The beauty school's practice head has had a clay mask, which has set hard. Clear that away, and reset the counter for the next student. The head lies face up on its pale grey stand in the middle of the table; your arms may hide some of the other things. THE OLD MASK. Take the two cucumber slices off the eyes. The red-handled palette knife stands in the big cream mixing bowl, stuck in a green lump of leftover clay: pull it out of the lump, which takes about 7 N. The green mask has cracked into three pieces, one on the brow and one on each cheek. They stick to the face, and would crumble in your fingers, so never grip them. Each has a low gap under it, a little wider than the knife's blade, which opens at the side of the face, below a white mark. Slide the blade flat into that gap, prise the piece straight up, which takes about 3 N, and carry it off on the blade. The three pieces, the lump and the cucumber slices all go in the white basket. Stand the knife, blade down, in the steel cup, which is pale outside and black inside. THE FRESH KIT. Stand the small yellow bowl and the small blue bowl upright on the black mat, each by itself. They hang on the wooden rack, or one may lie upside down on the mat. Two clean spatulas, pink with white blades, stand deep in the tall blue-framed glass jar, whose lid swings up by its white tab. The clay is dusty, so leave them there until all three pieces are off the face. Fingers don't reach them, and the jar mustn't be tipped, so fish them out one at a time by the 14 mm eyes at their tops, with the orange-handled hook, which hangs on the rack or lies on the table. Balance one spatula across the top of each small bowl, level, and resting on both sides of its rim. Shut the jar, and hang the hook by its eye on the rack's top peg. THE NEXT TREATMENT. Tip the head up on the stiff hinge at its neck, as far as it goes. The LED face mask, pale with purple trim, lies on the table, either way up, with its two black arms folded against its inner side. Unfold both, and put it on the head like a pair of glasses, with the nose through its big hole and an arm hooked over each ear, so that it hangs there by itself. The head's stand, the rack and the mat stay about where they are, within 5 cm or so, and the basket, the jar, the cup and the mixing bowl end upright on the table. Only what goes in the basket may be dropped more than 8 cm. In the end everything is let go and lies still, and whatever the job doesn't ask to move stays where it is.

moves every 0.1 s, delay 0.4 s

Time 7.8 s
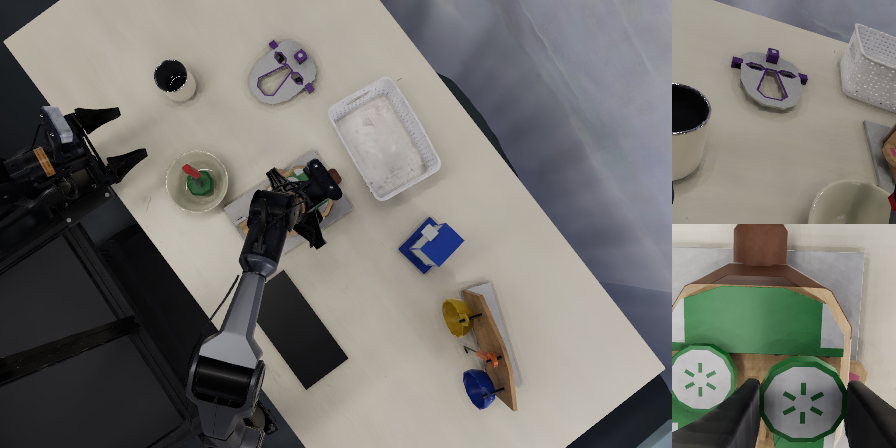C587 R493766267517598511558499418037 L411752305580535548558470424100

R533489528507487493490
R532492529507487494504
R531494530507487495500
R531497530507487495490
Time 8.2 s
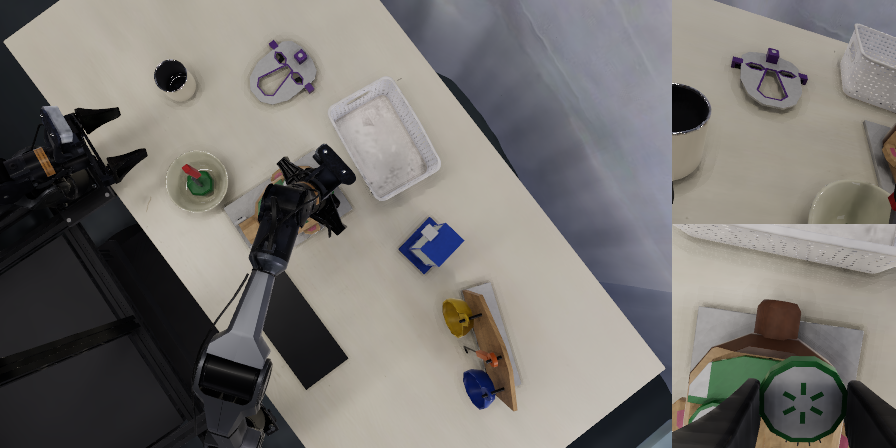C587 R503761275521596520568500427037 L411752305580535548558470424100

R531499529507487494490
R520498520506491496504
R518498519506492496500
R517498519506493496490
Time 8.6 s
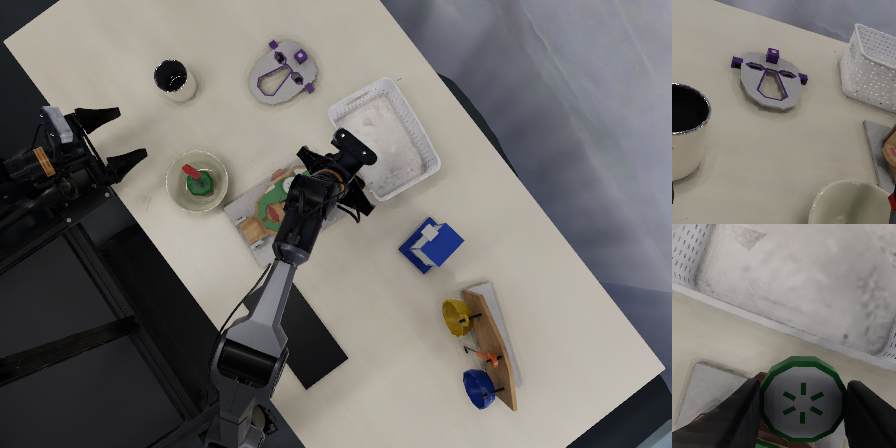C587 R514761284523593529578501437037 L411752305580535548558470424100

R518498520506492496490
R514497514504495497504
R512496512504496498500
R510495512504496498490
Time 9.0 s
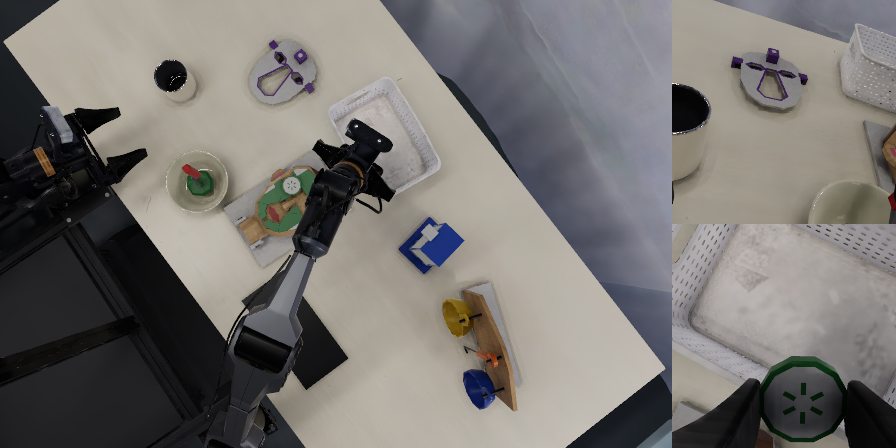C587 R521763290523591536584500446037 L411752305580535548558470424100

R510495511504496498490
R509495510504496498504
R509495510504497498500
R508495510504497498490
